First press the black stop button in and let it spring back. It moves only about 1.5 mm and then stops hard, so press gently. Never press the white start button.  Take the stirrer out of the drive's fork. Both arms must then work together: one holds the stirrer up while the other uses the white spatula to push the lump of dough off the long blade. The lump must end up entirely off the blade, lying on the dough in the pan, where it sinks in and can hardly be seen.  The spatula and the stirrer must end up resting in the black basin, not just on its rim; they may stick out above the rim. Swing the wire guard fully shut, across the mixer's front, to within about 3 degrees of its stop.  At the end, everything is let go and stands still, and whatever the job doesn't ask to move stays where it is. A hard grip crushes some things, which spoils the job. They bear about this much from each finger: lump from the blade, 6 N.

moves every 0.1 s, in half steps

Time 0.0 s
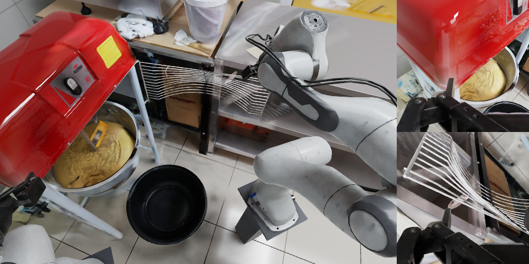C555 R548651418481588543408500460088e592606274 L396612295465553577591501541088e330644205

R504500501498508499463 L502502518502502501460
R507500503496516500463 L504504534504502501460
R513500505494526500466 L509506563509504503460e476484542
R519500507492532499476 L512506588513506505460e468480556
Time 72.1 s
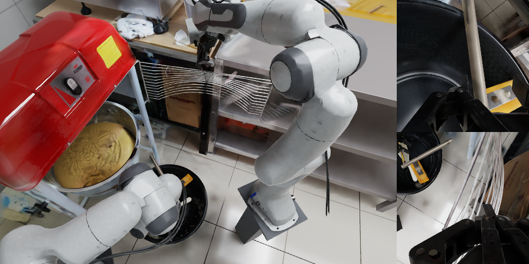C555 R494670456470595496484499599000e561581350 L443811367516556581581445522058e459661301

L524400458493514547500
L525402462492514550500
L526402465493514553500
L524404464493516553500
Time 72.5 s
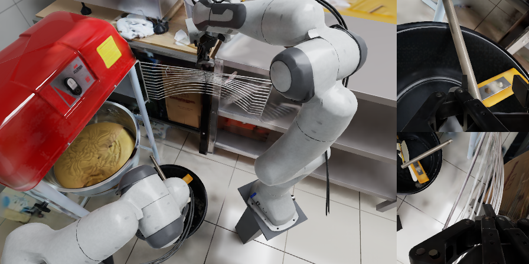C555 R494670456470595496484499599000e561581350 L447799361507561579593468516058e464647292

L525406462493516553500
L525408462493516553500
L527408461493516553500e504416420
L529408462493516553500e500418421
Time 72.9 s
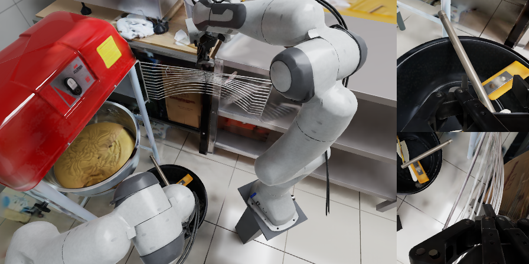C555 R494670456470595496484499599000e561581350 L450787355496563577599495510058e466635281

L531408463491516552500
L530406464491516552500
L532406465492516550500
L533418470493516542500
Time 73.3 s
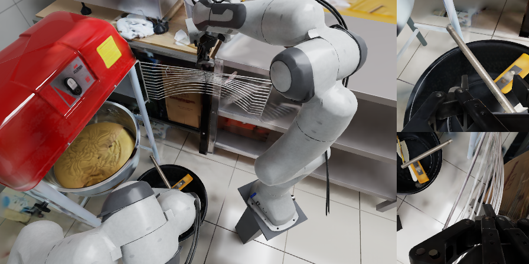C555 R494670456470595496484499599000e561581350 L453774350483563576597523502058e465625271

L529432473494514534500
L523456483495510519500
L515474493497506509500e489478483
L513486500
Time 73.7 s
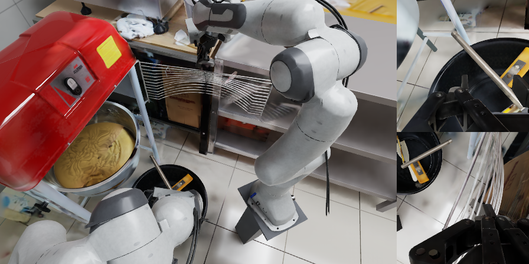C555 R494670456470595496484499599000e561581350 L454768347479562576594535497058e464619265

L512492507
L514492507
L517492511
L518494509
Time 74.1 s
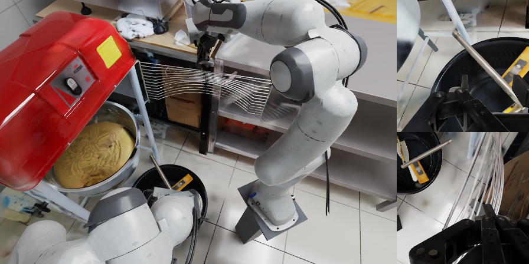C555 R494670456470595496484499599000e561581350 L454768347479562575593536497058e463619265

L516496508
L514500503
L510502502
L506504500
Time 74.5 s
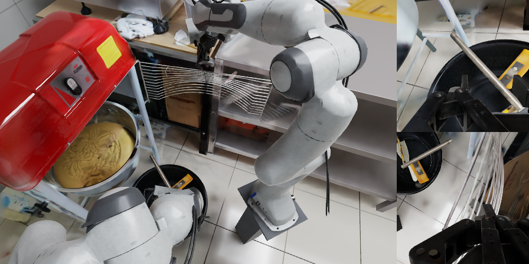C555 R494670456470595496484499599000e561581350 L456767348480563575594534497058e463618265

L503504499
hold
L498504499
L497504501
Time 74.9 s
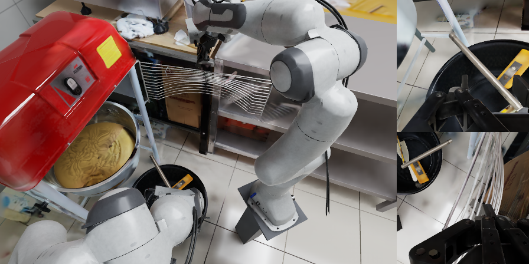C555 R494670456470595496484499599000e561581350 L456767347480563575594534496058e463618265

L495504502
L495504502
L497504501
hold
hold
